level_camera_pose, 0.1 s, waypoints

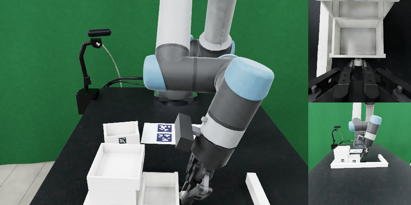R 73 410 417, -31 95 2, 5 -1 100, 18. Camera 444, 0 42 91, 100 0 0
R518602354469595502505499600018

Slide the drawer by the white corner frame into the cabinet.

R518602354469595502506499600000
